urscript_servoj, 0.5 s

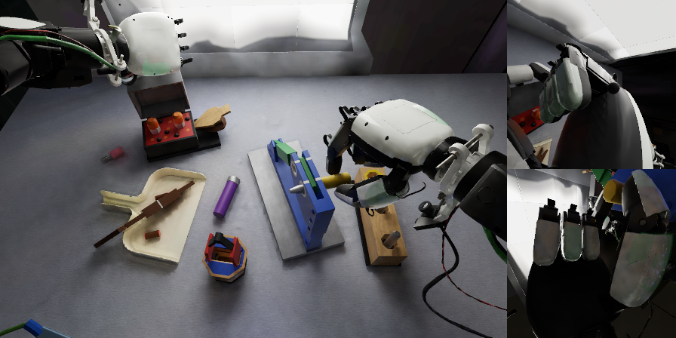R joints -41 -52 42 36 43 -82, 397 -78 130, -10 86 -50, -95 -24 -22, 16, tips 47 92 68, 47 51 70, 23 73 8, 36 71 -7, 49 71 -22. L joints 24 -83 127 84 -49 39, 675 236 136, 40 17 -90, 37 -93 -1, 24, tips 28 -98 75, 28 -46 78, 18 -73 13, 35 -70 1, 50 -70 -13. Camera 166 30 500, 57 2 -82, -2 -100 -4
servoj([-0.7211, -0.9112, 0.7402, 0.6232, 0.7427, -1.4319]) # right
rq_move(214) # right
set_thumb([0.047, 0.092, 0.068]) # right
set_index([0.047, 0.051, 0.070]) # right
set_middle([0.023, 0.073, 0.008]) # right
set_ring([0.036, 0.071, -0.007]) # right
set_little([0.049, 0.071, -0.022]) # right
servoj([0.4163, -1.4552, 2.2083, 1.4580, -0.8594, 0.6882]) # left
rq_move(192) # left
set_thumb([0.028, -0.098, 0.075]) # left
set_index([0.028, -0.046, 0.078]) # left
set_middle([0.018, -0.073, 0.013]) # left
set_ring([0.035, -0.070, 0.001]) # left
set_little([0.050, -0.070, -0.013]) # left

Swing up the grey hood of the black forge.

rq_move(255) # right
set_thumb([0.047, 0.093, 0.068]) # right
set_index([0.047, 0.051, 0.071]) # right
servoj([0.4569, -1.5481, 2.3647, 1.3819, -0.9086, 0.7602]) # left
rq_move(227) # left
